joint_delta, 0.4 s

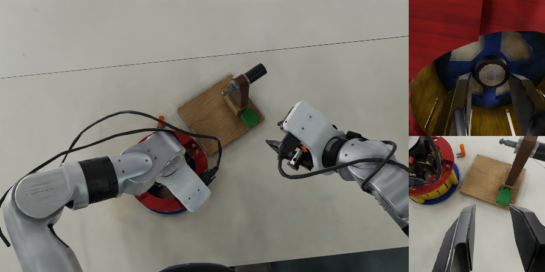R joints -62 -98 51 -25 85 34 22, 286 -132 153, 47 60 -65, 79 -62 1, 29. L joints -92 41 -96 -7 -6 22 -66, 257 48 22, 1 0 -100, -63 77 0, 32. Camera 87 -5 919, 26 -2 -97, -6 -100 0

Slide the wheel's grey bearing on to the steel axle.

R541483501538626406473515 L473574559454457486497468
